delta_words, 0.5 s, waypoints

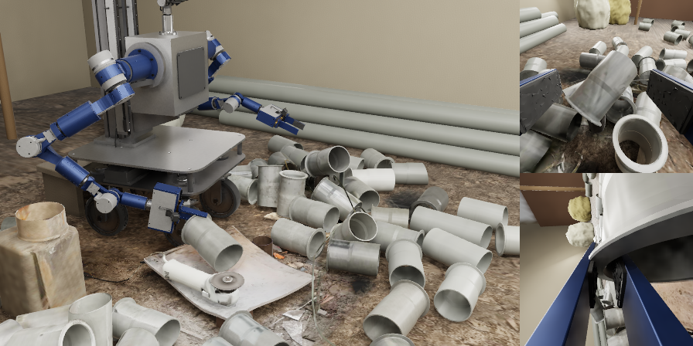R -188 736 1589, 97 22 -8, -21 97 7, 12. L 165 601 2208, 87 36 -34, -35 -3 -94, 86. Camera 967, 0 34 94, 100 0 0

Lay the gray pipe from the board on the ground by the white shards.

R right 125 up 96 near 22 tipnear 23 cw 1 tipright 14 close 12 L tipaway 0
